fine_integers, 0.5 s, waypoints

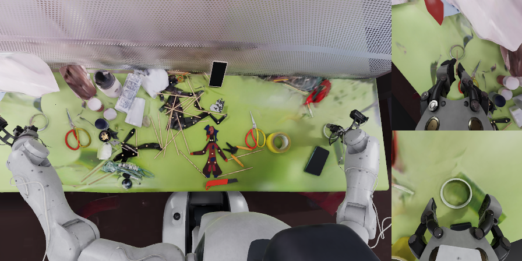R 429 -615 37, 32 -24 -92, -60 -80 0, 106. L 422 821 191, 48 54 -69, 75 -66 0, 3. Camera 294 195 1110, 13 -7 -99, -1 -100 7
42947,-61530,3676,27984,-9360,5837,10565,42213,82117,19051,-23961,-10788,-10185,271

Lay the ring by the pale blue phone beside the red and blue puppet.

43724,-61886,1143,28025,-9323,5837,10410,42203,82106,19035,-23963,-10786,-10181,0
